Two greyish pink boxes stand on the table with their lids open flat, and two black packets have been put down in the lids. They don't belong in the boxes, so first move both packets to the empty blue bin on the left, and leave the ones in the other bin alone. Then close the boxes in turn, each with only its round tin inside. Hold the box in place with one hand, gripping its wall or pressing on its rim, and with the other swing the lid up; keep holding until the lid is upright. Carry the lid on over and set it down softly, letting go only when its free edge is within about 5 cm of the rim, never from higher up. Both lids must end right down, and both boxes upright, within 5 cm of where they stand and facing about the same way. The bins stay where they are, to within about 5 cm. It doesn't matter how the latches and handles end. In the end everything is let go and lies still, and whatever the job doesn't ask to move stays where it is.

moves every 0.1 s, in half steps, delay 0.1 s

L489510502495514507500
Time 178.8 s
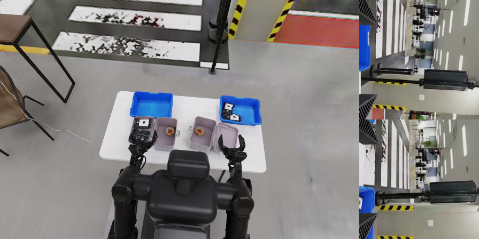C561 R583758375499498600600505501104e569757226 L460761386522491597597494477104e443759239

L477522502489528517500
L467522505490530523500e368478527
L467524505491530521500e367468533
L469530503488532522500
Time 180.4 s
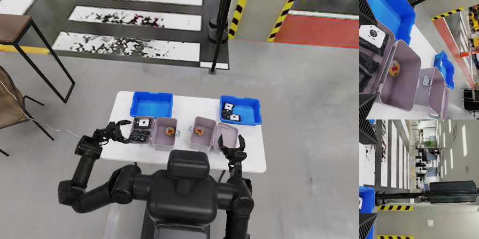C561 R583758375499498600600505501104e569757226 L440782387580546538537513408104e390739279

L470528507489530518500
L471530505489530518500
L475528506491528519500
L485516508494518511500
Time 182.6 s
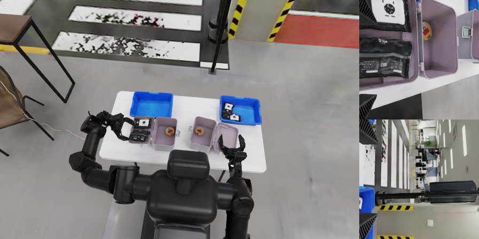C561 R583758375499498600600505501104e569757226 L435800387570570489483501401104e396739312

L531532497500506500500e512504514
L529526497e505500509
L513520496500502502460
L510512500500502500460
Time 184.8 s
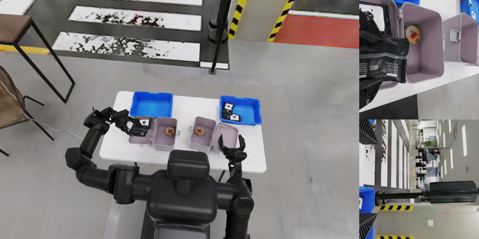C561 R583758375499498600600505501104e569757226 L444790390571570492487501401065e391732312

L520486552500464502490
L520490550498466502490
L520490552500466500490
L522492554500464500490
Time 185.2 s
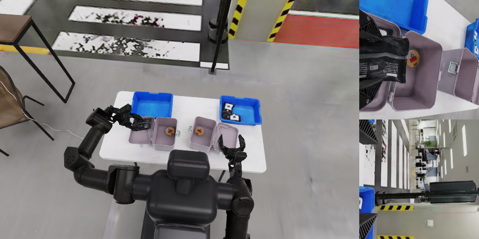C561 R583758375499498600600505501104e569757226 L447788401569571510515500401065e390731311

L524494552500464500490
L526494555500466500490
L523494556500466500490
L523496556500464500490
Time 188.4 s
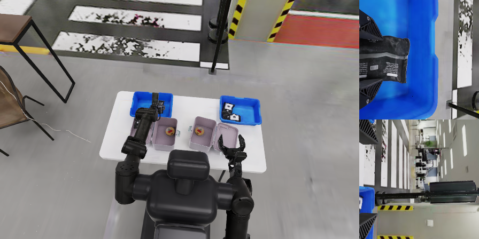C561 R583758375499498600600505501104e569757226 L467824460504574567600500494065e448749340

L500510500e493490507
L500508500500500500525e491490507
L491506503500500502525
L496504501500498500521
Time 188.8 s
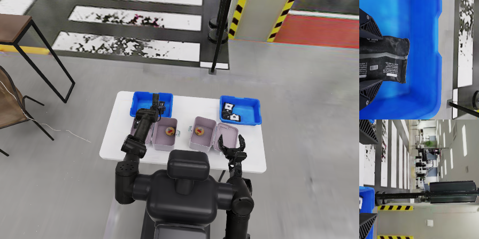C561 R583758375499498600600505501104e569757226 L468826460504574567600500494074e448748341

L500500502500498500509
hold
hold
hold
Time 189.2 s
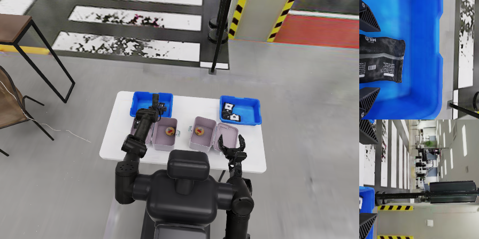C561 R583758375499498600600505501104e569757226 L468826460504574567600500495089e448748341

hold
L499456494500504500500
L498414488500506500500
L487408490504518501500
L489430482502528502500
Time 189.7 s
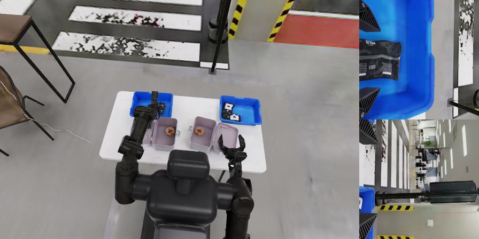C561 R583758375499498600600505501104e569757226 L468816458507575566600500490089e442749339

L474456470499534506500
L477460468499538504500
L468470462497538504500
L470474461497540504500
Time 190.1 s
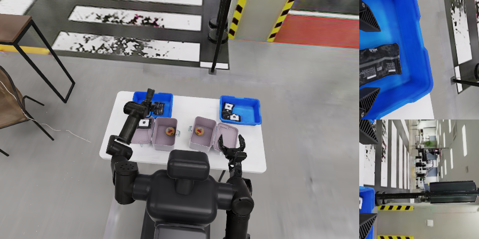C561 R583758375499498600600505501104e569757226 L463806452522575562594501466089e427746336

L470474461499540506505
L468474460499538506505
L470476461499538504507
L466478460499538504505
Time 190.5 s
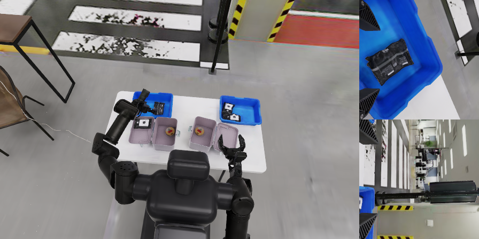C561 R583758375499498600600505501104e569757226 L459801445536577553582501443092e414740334

L466482458499538506505
L466482458499538506500
L466482458497540504500
L462484458497538504500
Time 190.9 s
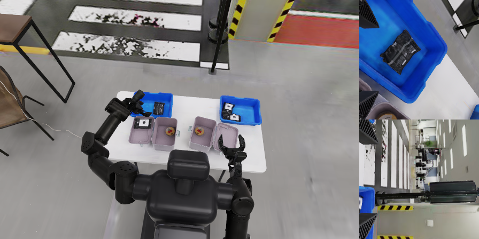C561 R583758375499498600600505501104e569757226 L453796436548578541562502422097e404732330

L460486457497536504500
L463488456497538504500
L462490458497538504506
L460492457499536504506
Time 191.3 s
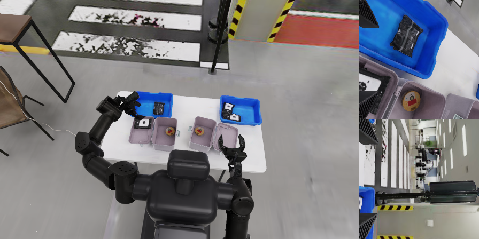C561 R583758375499498600600505501104e569757226 L447793426556579524536502407098e399727329

L464496458499534504505
L468500462497528504500
L476500472498522502500
L481506479498518502500
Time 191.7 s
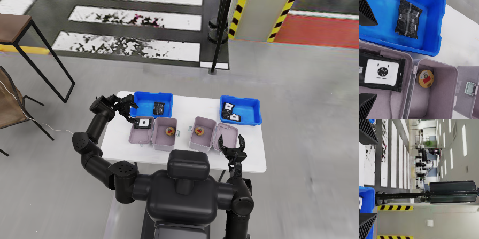C561 R583758375499498600600505501104e569757226 L440791417559580507510501400103e398725329

L489510482500518502500
L491510482500514502500
L492508485498512502500
L492508487498512502500
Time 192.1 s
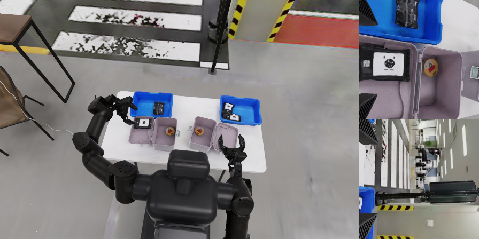C561 R583758375499498600600505501104e569757226 L437792413559581499498501400103e400725330

L495506493500506502500
L495510493500506502500
L497512491500510500500
L499512494498508500500
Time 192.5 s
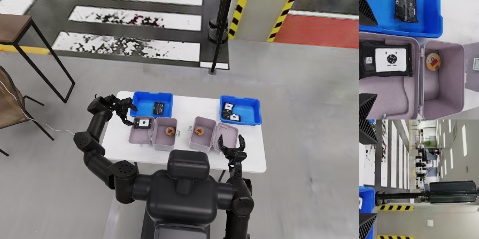C561 R583758375499498600600505501104e569757226 L437793412558581495491501400103e401726332

L496508497
L498502498
hold
hold
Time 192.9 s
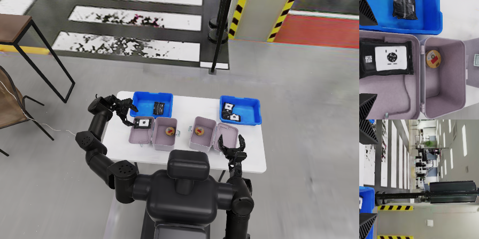C561 R583758375499498600600505501104e569757226 L437794411558581494489500401103e403727333

L496502497
L496502497
L496502497
hold
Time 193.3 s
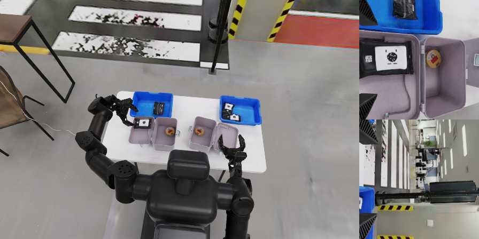C561 R583758375499498600600505501104e569757226 L437794411558581494489500401103e403727333

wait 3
L514520500
L529540498
L537550496
L535548495
L529540497
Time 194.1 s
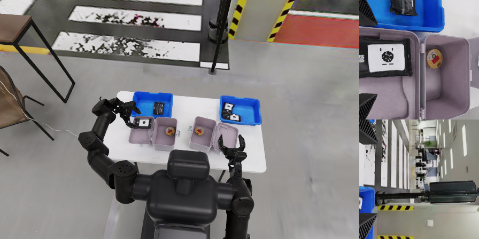C561 R583758375499498600600505501104e569757226 L441802411558581494489500401103e405729333

L527536496
L520526499500500500460
L516520501500500500460
L508510503500500500460
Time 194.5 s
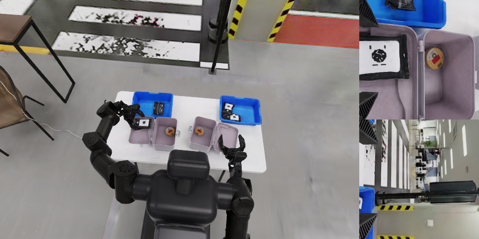C561 R583758375499498600600505501104e569757226 L446808410558581493489500401093e407732334

L505504505500500500463
L503500505500500500479
L505500505502502500484
L506498503502500500483
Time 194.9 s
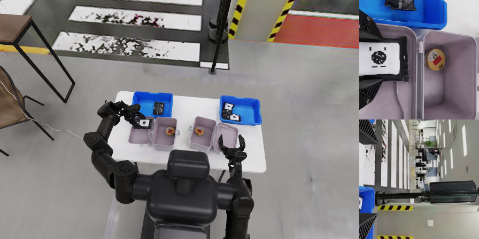C561 R583758375499498600600505501104e569757226 L446809411558582494489500401065e408732335

L506494503500500500483
L504470501
L502450500
L501422504
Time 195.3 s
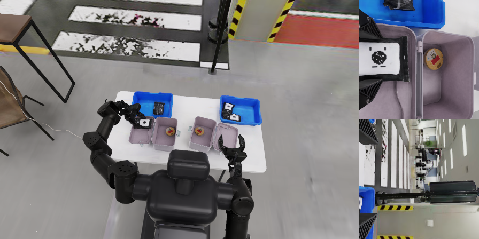C561 R583758375499498600600505501104e569757226 L447806410557582493489499401065e407731334

L503408505
L505438507
L505478505
hold
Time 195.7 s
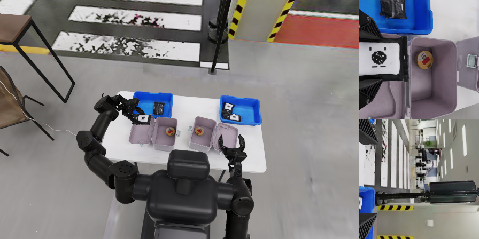C561 R583758375499498600600505501104e569757226 L446793411557582494489500401065e401726332

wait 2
L500486514500484498490
L498472526500466498490
L495468534502462500490
L499472534502464500490
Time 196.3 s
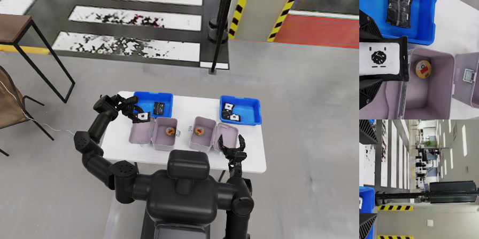C561 R583758375499498600600505501104e569757226 L446790415558581503505500400065e399725329

L498476536502464498490
L494478539502462498490
L493482541502462498490
L495484542502462498490
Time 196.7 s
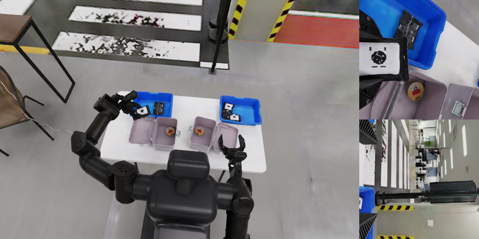C561 R583758375499498600600505501104e569757226 L445786423555581520533501406065e396724327

L493486541502462498490
L497488542502464498490
L499494544502464498490
L499496544502462498490
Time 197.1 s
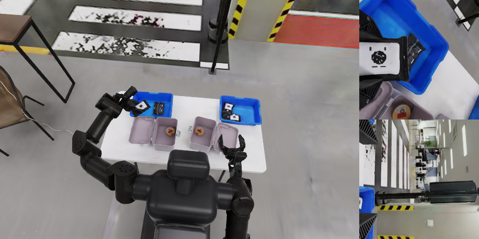C561 R583758375499498600600505501104e569757226 L443784431548581534556502417065e397724328

L497502542502462498490
L497504542502462498490
L498510540501462496490e542540519
L496514540501462496490e547542520
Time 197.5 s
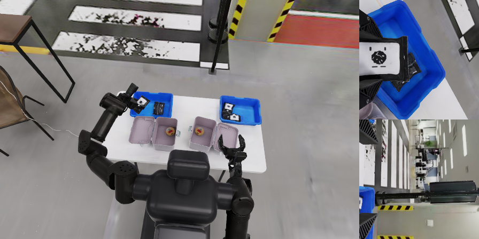C561 R583758375499498600600505501104e569757226 L441785441535580549579503439065e403729332

L494522538501462496490
L495526534501462496490
L498530528500460498490
L498532526501460496490
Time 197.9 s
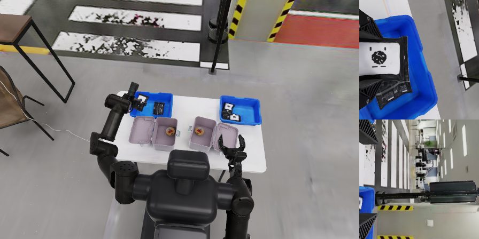C561 R583758375499498600600505501104e569757226 L439790448520579558593503464065e414738335

L500536522501462496490
L497540520501462496490
L499542516501462496490
L498542514501460496490
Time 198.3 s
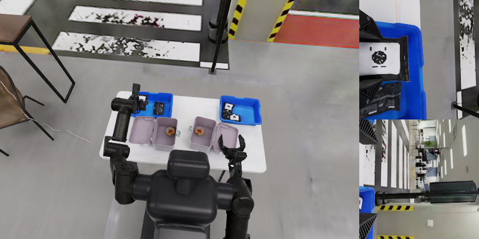C561 R583758375499498600600505501104e569757226 L439797453503578562600502492065e427746337

L500548510501464496490
L500552510501468496490
L497558506500478498490
L501560504500488498490
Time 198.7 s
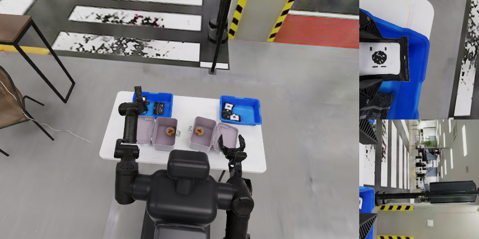C561 R583758375499498600600505501104e569757226 L438807456489577562599501516065e439750338

L498560502498494500490e497496504
L502554500e493492505
L492534501
L498524502
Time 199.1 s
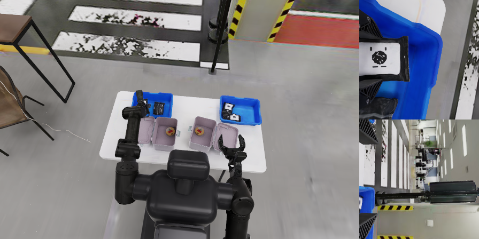C561 R583758375499498600600505501104e569757226 L438817456487578562598500520065e440750338

L499522504
L502522502
L504518501
L504510503
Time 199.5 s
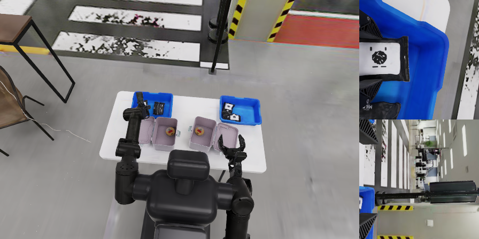C561 R583758375499498600600505501104e569757226 L437823457487578561598500520065e440749339

L504508503
L502510502e491494503
L502512502e491494505
L492510501
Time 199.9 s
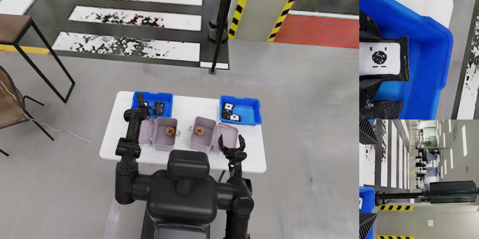C561 R583758375499498600600505501104e569757226 L439825457488578562598499520065e440749339

L498502502502500500525
L500500502502500500525
L500500502500500500521
L500500502500500500509
